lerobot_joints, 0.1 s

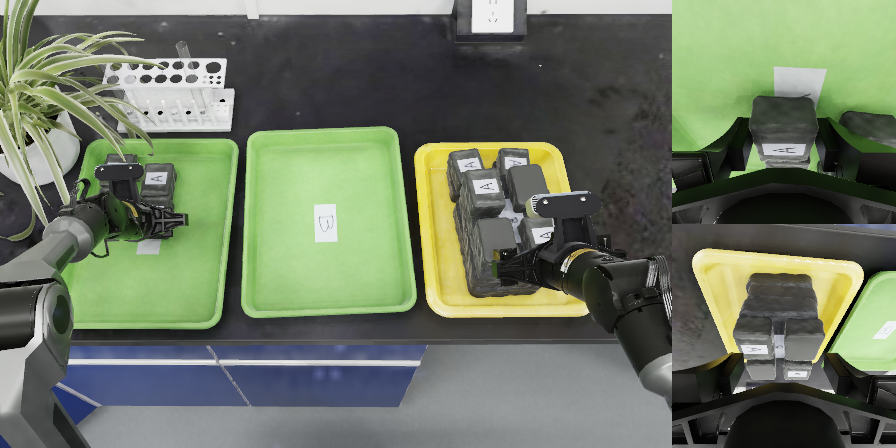R joints 8 72 -50 -1 39 2, 314 -257 191, 57 6 -82, -11 99 0, 85. L joints 7 114 -65 -13 21 16, 439 338 33, 45 -2 -89, -4 100 -4, 53. Camera -25 6 896, 48 1 -88, 2 -100 -1
{"right_j1.pos": 8.3, "right_j2.pos": 72.3, "right_j3.pos": -49.5, "right_j4.pos": -0.8, "right_j5.pos": 38.7, "right_j6.pos": 2.1, "right_grip.pos": 99, "left_j1.pos": 7.4, "left_j2.pos": 114.2, "left_j3.pos": -64.8, "left_j4.pos": -12.8, "left_j5.pos": 20.9, "left_j6.pos": 15.6, "left_grip.pos": 61}

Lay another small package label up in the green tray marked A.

{"right_j1.pos": 8.3, "right_j2.pos": 72.3, "right_j3.pos": -49.6, "right_j4.pos": -0.8, "right_j5.pos": 38.7, "right_j6.pos": 2.0, "right_grip.pos": 100, "left_j1.pos": 7.2, "left_j2.pos": 116.4, "left_j3.pos": -67.1, "left_j4.pos": -8.5, "left_j5.pos": 18.5, "left_j6.pos": 14.1, "left_grip.pos": 14}
